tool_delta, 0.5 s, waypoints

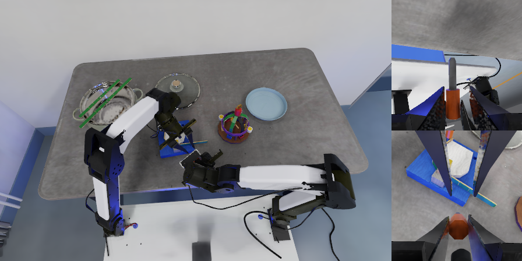R -15 746 310, -29 67 69, 79 -23 57, 18. L -39 748 353, 54 73 -43, 79 -24 57, 26. Camera 891, -2 87 50, 100 2 0

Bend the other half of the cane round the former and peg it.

R512578577509444535482 L586421351475556517499
